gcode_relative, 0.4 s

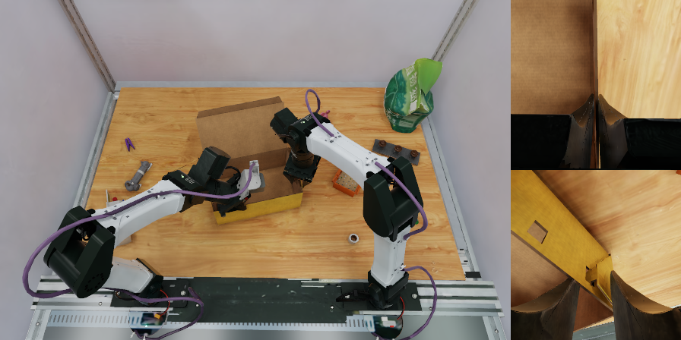R 300 -97 91, 16 -12 -98, -41 -91 5, 33. L 219 59 90, 12 -70 -70, -98 -20 4, 3. Camera -162 10 956, 50 2 -87, 1 -100 -1

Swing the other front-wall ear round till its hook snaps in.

T1 G91 G1 X0.0 Y0.1 Z-0.2 A0.2 B0.3 C0.1 S16.6
T2 G91 G1 X0.8 Y0.1 Z-0.1 A0.0 B0.0 C0.0 S0.0
